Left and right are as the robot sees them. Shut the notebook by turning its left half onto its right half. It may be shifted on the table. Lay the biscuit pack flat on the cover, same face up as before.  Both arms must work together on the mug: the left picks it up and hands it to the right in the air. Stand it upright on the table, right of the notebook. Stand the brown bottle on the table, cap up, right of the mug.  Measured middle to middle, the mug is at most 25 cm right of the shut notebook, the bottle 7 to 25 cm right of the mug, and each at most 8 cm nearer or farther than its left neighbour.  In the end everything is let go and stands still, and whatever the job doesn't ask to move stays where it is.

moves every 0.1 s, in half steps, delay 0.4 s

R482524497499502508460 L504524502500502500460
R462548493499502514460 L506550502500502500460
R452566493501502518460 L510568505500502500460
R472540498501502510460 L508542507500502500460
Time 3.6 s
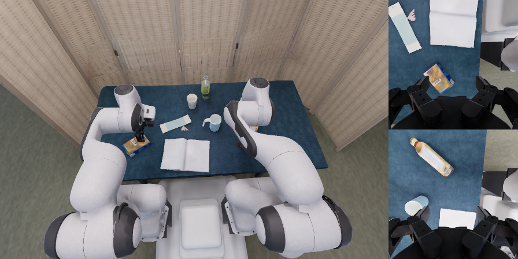C560 R555720377498600501506501400085e564636258 L432722370498600499502499400085e438635253

R474534500501502510460 L508534507502502498460
R464540498499502514460 L508542505502502498460
R452562495499504518460 L510566503500502498460
R472542498501502512466 L508544505500502500463
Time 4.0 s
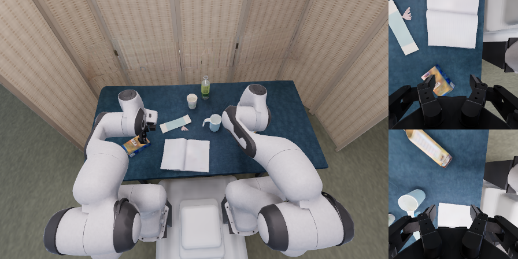C560 R548729375489599501505501400058e565636259 L433732370498600498501498400059e437634256

R472534498501502512476 L507536509500502500472
R462542495501502514485 L508542507500502500481
R452564493501502518495 L510566505500502500490
R472544498501502510500 L508544505
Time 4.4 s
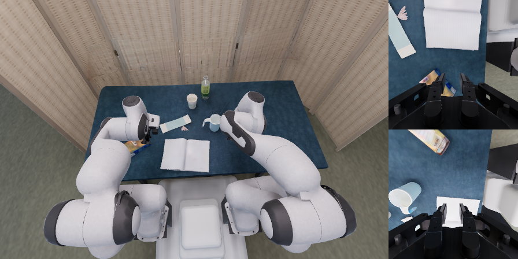C560 R541739374479598501502501400015e567634263 L434742371499600499500499400020e437632262

R474534500501502512500 L508534505
R464538498501502514500 L508540505502502498500
R452562493499502518499 L510566505
R472544498499502510499 L508546505
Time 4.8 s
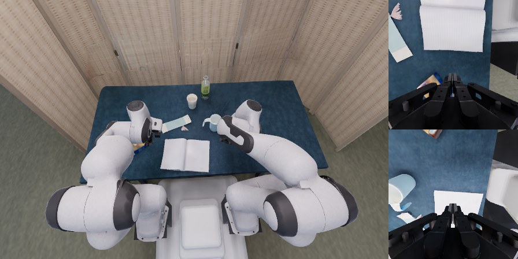C560 R534749373469595501500501400001e569632270 L435752371499600499498499400002e437630269

R472534502501502512499 L508536507500502500499
R464540498501504516499 L510540507
R454564493501504518499 L510564505500504498499
R474544498501502508499 L506546504
